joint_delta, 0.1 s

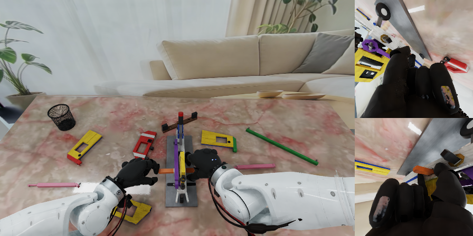R joints -26 -46 -27 -100 -3 30 -33, 421 -63 76, -2 66 -75, -100 -2 0, 33, tips -4 -133 192, 7 -169 187, -26 -133 97, -14 -131 88, 7 -125 77. L joints 59 -43 -6 -90 6 -1 37, 404 51 74, 3 -81 -59, 100 4 0, 11, tips -34 139 189, -30 143 180, -41 124 94, -31 126 85, -12 122 85. Camera 96 -12 689, 68 -1 -73, 0 -100 1

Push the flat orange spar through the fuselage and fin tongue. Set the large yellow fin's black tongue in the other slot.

R499500499499500499501499t500501500i500499500r500500500 L499497499497501506501503t500500500r500500500
